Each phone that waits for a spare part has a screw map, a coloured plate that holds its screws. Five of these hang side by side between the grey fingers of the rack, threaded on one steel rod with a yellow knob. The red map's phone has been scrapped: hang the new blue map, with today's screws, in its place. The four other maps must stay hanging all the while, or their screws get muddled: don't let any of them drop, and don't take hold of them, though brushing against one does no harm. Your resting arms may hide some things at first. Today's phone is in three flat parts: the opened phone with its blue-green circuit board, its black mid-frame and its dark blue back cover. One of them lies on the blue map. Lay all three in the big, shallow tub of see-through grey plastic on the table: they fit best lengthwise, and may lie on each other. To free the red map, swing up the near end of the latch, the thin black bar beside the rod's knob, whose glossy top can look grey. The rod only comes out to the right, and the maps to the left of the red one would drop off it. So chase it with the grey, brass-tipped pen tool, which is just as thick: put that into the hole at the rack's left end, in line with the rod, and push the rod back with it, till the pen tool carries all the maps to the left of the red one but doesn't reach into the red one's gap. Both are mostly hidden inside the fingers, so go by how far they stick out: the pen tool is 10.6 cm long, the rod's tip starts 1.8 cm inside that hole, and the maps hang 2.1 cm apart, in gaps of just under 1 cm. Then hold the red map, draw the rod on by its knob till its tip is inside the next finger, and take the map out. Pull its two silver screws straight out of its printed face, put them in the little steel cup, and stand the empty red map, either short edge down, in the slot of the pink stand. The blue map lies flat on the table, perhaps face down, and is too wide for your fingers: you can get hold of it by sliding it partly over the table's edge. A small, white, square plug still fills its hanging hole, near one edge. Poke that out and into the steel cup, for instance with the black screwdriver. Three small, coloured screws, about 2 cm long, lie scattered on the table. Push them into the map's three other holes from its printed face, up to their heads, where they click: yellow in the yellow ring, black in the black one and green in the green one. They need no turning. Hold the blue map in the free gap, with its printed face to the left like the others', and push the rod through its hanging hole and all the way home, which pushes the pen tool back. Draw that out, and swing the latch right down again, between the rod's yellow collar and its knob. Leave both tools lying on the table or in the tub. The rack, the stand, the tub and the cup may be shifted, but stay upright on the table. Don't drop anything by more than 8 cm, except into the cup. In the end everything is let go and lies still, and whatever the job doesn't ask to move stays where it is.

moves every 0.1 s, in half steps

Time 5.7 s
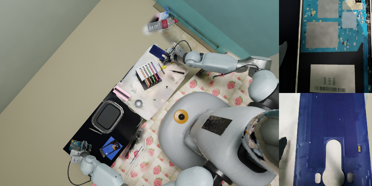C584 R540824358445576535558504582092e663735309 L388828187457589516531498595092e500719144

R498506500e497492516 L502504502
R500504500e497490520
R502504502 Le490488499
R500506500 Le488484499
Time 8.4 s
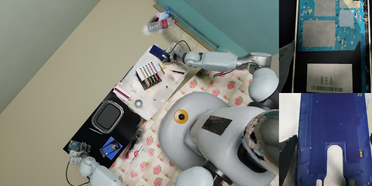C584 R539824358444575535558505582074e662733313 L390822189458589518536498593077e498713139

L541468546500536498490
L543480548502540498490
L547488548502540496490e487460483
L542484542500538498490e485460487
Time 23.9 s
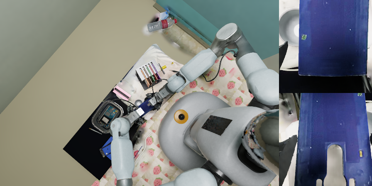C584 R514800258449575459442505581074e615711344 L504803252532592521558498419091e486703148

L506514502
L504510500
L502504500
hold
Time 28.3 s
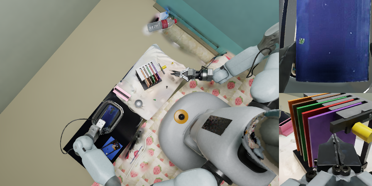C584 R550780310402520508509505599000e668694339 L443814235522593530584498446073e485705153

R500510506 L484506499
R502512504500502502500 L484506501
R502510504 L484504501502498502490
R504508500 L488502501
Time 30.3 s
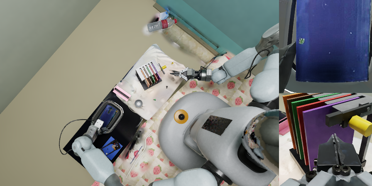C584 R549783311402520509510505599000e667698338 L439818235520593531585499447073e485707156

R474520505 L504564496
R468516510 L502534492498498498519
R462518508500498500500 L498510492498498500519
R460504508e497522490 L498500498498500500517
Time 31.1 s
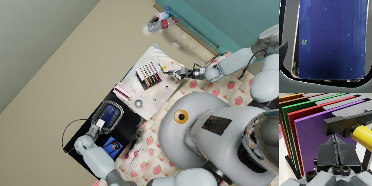C584 R540783313403521508509505599000e666701337 L440824235520593531585499448091e485710160

R492452504
R490456509
R488462509e516486495
R490468509e516490493
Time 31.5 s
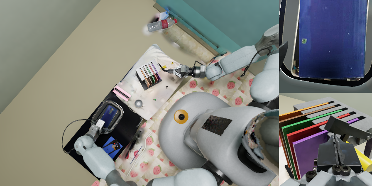C584 R539776314402521508509505599000e668697337 L440824234520593531585499448091e485710160

R494480504
R496486504
R494486504
R492482508
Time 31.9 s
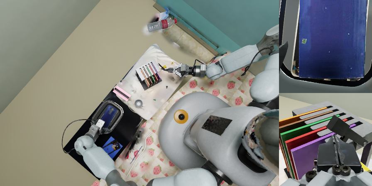C584 R538774315402521508509506599000e669696337 L440824234520593531585499448091e485710160

R491480511
R493480510
R494486506
R496490502
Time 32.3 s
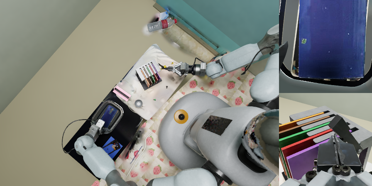C584 R538772317402521508509506599000e670695338 L440824234520593531585499448091e485710160

R496494500
R496494500
R496494500
R496494500
R496494500
R498496502
hold
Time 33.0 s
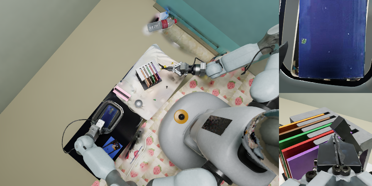C584 R537772316402520508509506599000e670694338 L440824234520593531585499448091e485710159

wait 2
R508498500 L500470500
R516500499 L500440500
R516502497 L498446504
R522506493498502500535 L500446498500508498500
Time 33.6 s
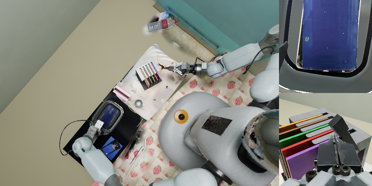C584 R539771317402519509510506599002e670693338 L440816233521593530585498447091e485706155

R525506489498504500535 L507442478496514496500
R523510489500502498529 L493452478496510500500
R523504485500504500512 L498482464496514502500
R531502482500510500500 L505504444496522504500
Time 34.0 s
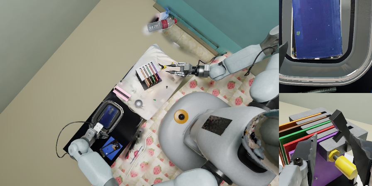C584 R543771316402518513514505599034e672693337 L441810226524594525579496439091e484702152

R533506474498510500500e517510485 L498506432494520504500
R530506470498510500500e517514483 L508510433494520504500
R529502476498512500500 L516514433494522506500
R527502474498512500500 L518514433494520506500
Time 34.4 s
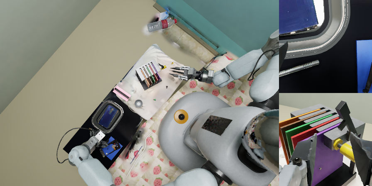C584 R548771312404517521522505597034e674695334 L443812212524596518569497428091e486699146

R527502474498512502500 L525514439496520506500
R526506471498514500500 L529514438496522506500
R527506472498512500500 L529514438494522504500
R524502471498512502500 L527514446496520504500
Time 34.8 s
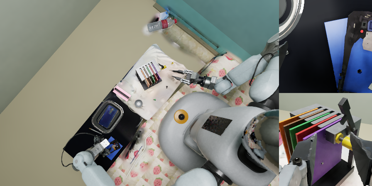C584 R553771308406516530531505595034e675700331 L447815199522597512558497418091e488696140

R523504477498512500500e515526475 L525514451496518506500
R519506475498508500500e515522475 L523512453496516504500
R515502485500508500500 L520508467498514504500
R511502489 L511506479498508502500
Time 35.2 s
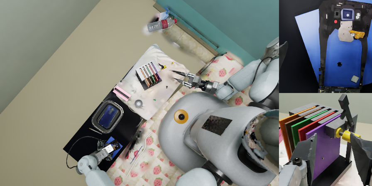C584 R556771305408515536537506593034e677704328 L451817190519598508549497413091e490693135

R511502487500506500500 L507512488
R511500487500506500500 L504516494500504502500
R511504485498506500500 L504520492
R511502487 L504516494
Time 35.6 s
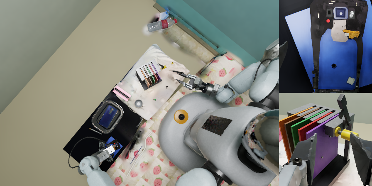C584 R557770303409514540541506591034e677706326 L452820188519598507547497412091e491693135

R511504487500504500500 L502516494498502500500
R511504489500504500500 L502516494
R511506487498504500500 L504516496500502500500
R511506489 L502512496
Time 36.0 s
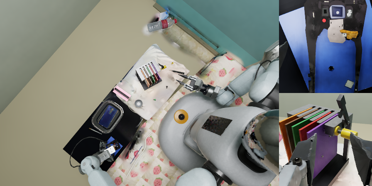C584 R559770302411514543544507590034e678708324 L453822187519598507546497411091e491694135

R508506492e509506487 L500506498
R504506496e507504490
R502504498
R502504498
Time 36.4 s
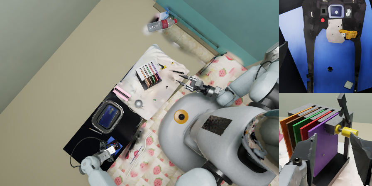C584 R559770301411514543544507590034e679708323 L453823187519598506546497411091e491694135

R502504498
R502504498
R502502498
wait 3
L500506500
L500512500
L502516498
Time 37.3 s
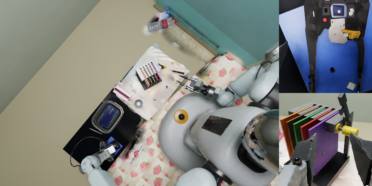C584 R559771301411514543544507590034e679708323 L452824187518598507546497411091e491695136

L504516496498502500500
L504516496
L504516498
L504518496
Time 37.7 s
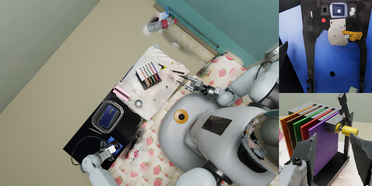C584 R559771301411514543544507590034e679708323 L453827187518598506545497411091e490697137

L502512496
L502506498
L502504498
L502506498
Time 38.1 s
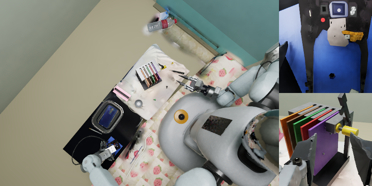C584 R559771301411514543544507590034e679708323 L453828187518598506545497411091e490698138

L502506498
L502506498
L502506498
L504506498
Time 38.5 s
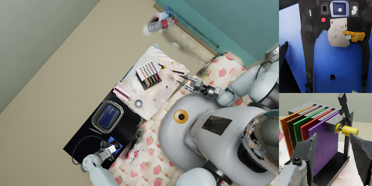C584 R559771301411514543544507590034e679708323 L453829187518598506545497411091e490698138

L504506496
L502506498
L502506498
L502506498
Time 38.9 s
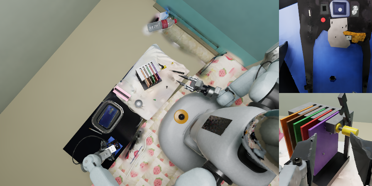C584 R559771301411514543544507590034e679708323 L453830187518598506545497411091e490698139

L502506498
L502500498500500500460
L500500500500500500460
L500500500500500500460
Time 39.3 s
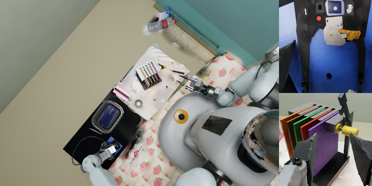C584 R559771301411514543544507590034e679708323 L453829186519598505545496411073e490698138

L502498504500500500460
L502504508500500500460
L502502506500500500460
L502502504502500500460
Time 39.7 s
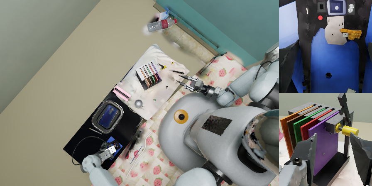C584 R559771301411514543544507590034e679708323 L453829186519598505545496411070e490698138

L502502504
L502484504
L502466504
L498438532500488500490
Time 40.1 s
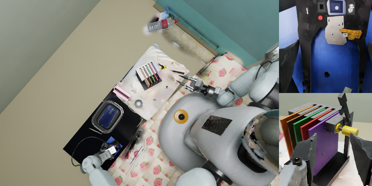C584 R559771301411514543544507590034e679708323 L453825187519598506546496412070e491696136

L494420564502478498490
L495420594506474498490
L493430599506470498490
L493452591504474498490
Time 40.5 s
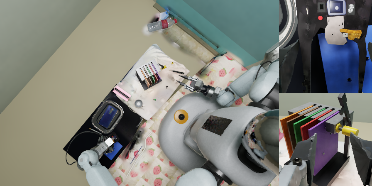C584 R559771301411514543544507590034e679708323 L452811204519597511563497423070e490693136

L487472583502478500490
L488482577502480500490
L491486549502488500490
L493494546500490500490
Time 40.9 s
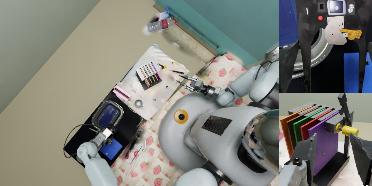C584 R559771301411514543544507590034e679708323 L450808216518597514572497431070e487696141

L493504560498486500490
L492504581500484502490
L493502548500488502490
L493504546500490500490e497524526
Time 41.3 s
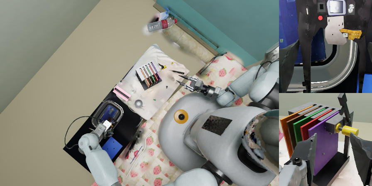C584 R559771301411514543544507590034e679708323 L449809228516598515578497438070e485700148

L491508555498486500490
L500510564498488500490
L497508546498490502490
L494508536500492502490
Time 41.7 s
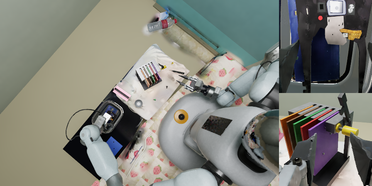C584 R559771301411514543544507590034e679708323 L449811239514598515583497444070e484705155

L495512526500494500490
L495512522500494500490
L495510518498494502490
L497508514
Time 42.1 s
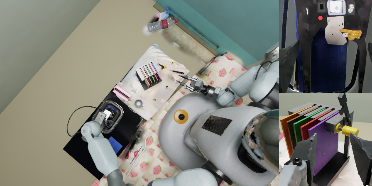C584 R559771301411514543544507590034e679708323 L448814244513598515584497447070e484707158

L497506514500496500490
L495506512
L497506512
L497504512500496502490
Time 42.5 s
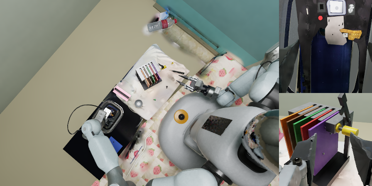C584 R559771301411514543544507590034e679708323 L448815246513598515585497448070e484708161

L496502504
hold
hold
hold
L502514500
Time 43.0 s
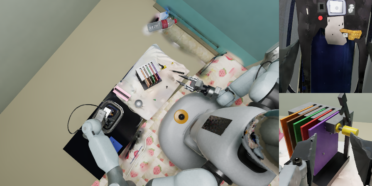C584 R559771301411514543544507590034e679708323 L447816247512598515586497449070e484708161

L502524498
L502528496
L500522496
L500520496
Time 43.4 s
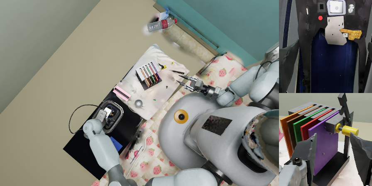C584 R559771301411514543544507590034e679708323 L448820247512598515586497449070e484710162

L500518496
L500518496
L502518496
L502514498
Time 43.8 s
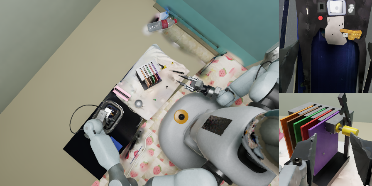C584 R559771301411514543544507590034e679708323 L448823246512598515586497449070e485711163

L502510496498502498523
L500504498500502500523
L498500500500500500520
L498498500500500500509
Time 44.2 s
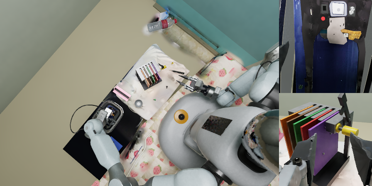C584 R559771301411514543544507590034e679708323 L448824246512598515586497449090e485712164

hold
hold
hold
L498466500
L498434500
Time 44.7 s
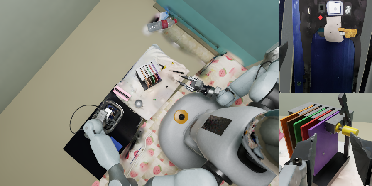C584 R559771301411514543544507590034e679708323 L448820245513598514586496449091e485710162

L488420495506488502500
L485426491510478501500
L481454477510470501500
L481474475512466499500
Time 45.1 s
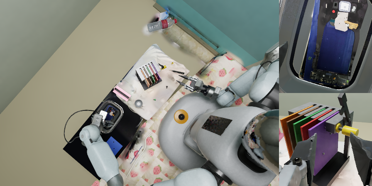C584 R559771301411514543544507590034e679708323 L443808243509597523593500465091e486705151

L480486469512464499460
L476484467512464501460
L480484469512464501460
L480484465512464499460
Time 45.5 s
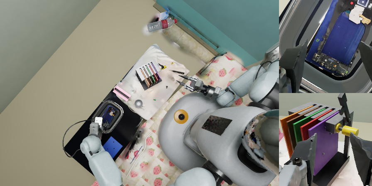C584 R559771301411514543544507590034e679708323 L438804238501594533600502491048e491703141

L480484463512466499461
L480484461512464499472
L484486457512464499486
L485486453512464499500
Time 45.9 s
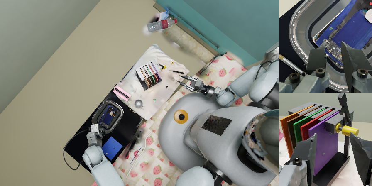C584 R559771301411514543544507590034e679708323 L433801230491591541598501518015e497700131

L487486447512464499500
L489488445512466499500
L495498448510466497500
L498506456510464497500e513464473
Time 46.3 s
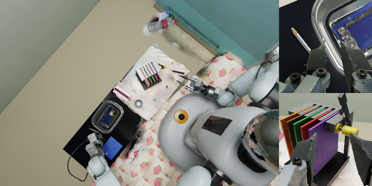C584 R559771301411514543544507590034e679708323 L429799220480587545590498544015e502694123

L500516468512464495500e509474481
L502528470510466495500
L505538476510466495500
L505538482510464495500
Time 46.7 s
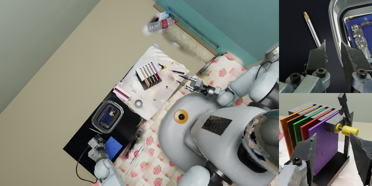C584 R559771301411514543544507590034e679708323 L427804215470584546575491565015e504692121

L505540490510464495500
L508544494510464495500
L506546494512464495500
L506544494510466495500
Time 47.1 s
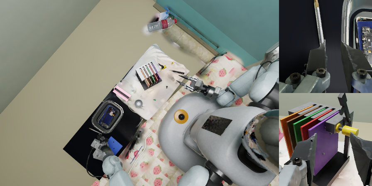C584 R559771301411514543544507590034e679708323 L427812213461581543555483582015e507699121

L501530490506478498500
L500524496504490498500
L498524496502492500500
L500522500502494500500
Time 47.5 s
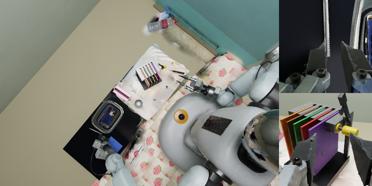C584 R559771301411514543544507590034e679708323 L427817212458581542548481586015e509704122

L500518500500496500500
L498518498500496498500
L498516500
L500516498500496500500
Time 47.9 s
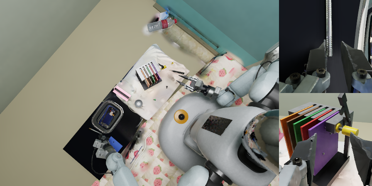C584 R559771301411514543544507590034e679708323 L427820212457581541546480587015e509707123

L502516500500496500500
L502510500
L498504498
hold
